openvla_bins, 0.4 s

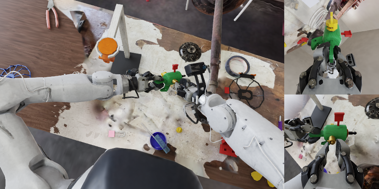R 152 -44 669, -43 -46 78, 90 -21 38, 18. L 82 -59 693, 95 -11 28, 5 -87 -50, 9. Camera 833, 0 -27 -96

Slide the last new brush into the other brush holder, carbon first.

133 133 120 128 128 128 42 128 128 128 128 128 128 0
